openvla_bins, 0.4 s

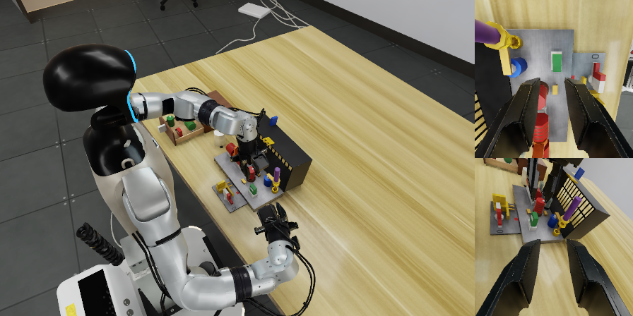R 87 126 773, -5 -51 86, 90 -40 -19, 27. L 43 48 877, 15 78 61, -84 42 -33, 24. Camera 790, 0 -65 -76

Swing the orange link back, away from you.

128 128 128 128 128 128 90 117 111 136 166 183 171 80
